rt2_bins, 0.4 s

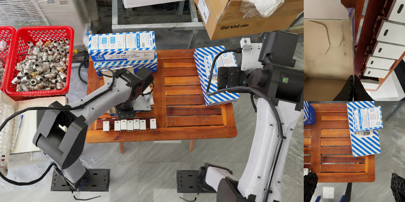R 274 -268 316, 47 2 -88, 2 -100 -1, 94. L 248 85 73, -2 22 -97, -98 -21 -2, 3. Camera -17 -25 900, 35 0 -94, 1 -100 1

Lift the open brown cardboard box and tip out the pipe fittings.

0 128 128 128 128 128 128 0 130 128 119 126 127 128 250
